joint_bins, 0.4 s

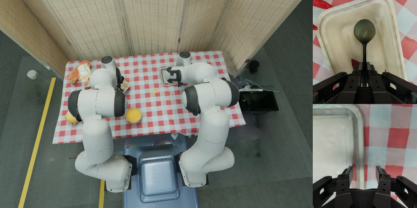R joints 4 30 -1 -115 0 144 43, 596 -217 41, -2 -1 -100, -100 -9 2, 42. L joints -18 30 18 -118 -15 146 -69, 591 258 46, 0 1 -100, 57 -82 -1, 6. Camera -23 -8 1141, 38 -2 -93, -6 -100 0

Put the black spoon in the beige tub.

128 131 128 128 128 130 128 125 129 131 127 129 127 130 129 0
